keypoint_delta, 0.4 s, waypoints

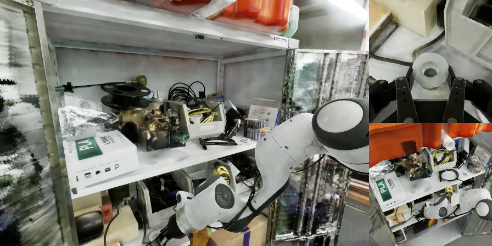R -100 548 546, -61 73 31, 46 1 89, 51. Camera 572, 0 21 98, 100 0 0

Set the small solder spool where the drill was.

R501498501520499537483498467
